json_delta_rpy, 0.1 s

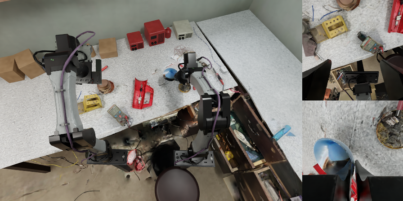R 437 -147 104, 58 10 -81, -58 -65 -50, 6. L 277 272 299, 47 0 -88, 0 -100 0, 87. Camera -132 -20 913, 46 2 -89, 2 -100 -1

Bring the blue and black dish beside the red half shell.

{"right": {"position": {"x": -1.7, "y": 6.3, "z": -10.2}, "rotation": {"roll": 0.0, "pitch": 0.4, "yaw": 0.9}, "grip": 0.00}}
